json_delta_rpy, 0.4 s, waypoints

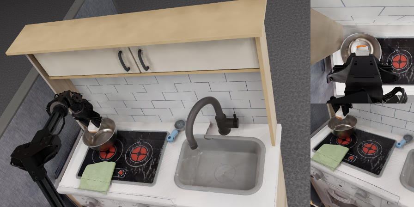R 369 149 170, 17 1 -99, 2 -100 -1, 25. Camera -188 -513 957, 57 42 -70, 28 -91 -31

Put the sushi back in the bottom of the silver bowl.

{"arm": {"position": {"x": -0.1, "y": 3.8, "z": -2.2}, "rotation": {"roll": 0.1, "pitch": 0.0, "yaw": 0.2}, "grip": 0.29}}
